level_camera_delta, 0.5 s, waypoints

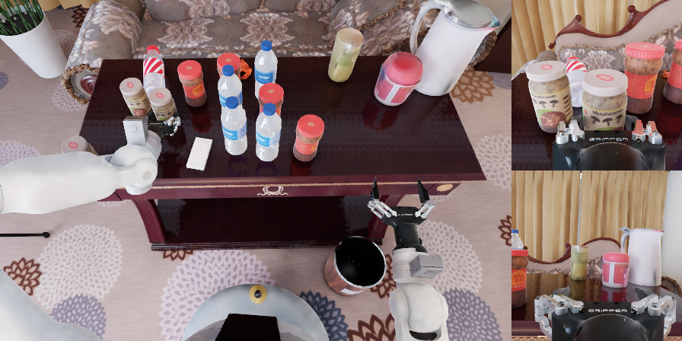R 346 682 367, 5 -2 100, 100 -4 -5, 103. L -265 722 610, 2 42 91, 100 0 -2, 64. Camera 764, 0 87 50, 100 0 0

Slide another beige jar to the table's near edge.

L499500486500500500493
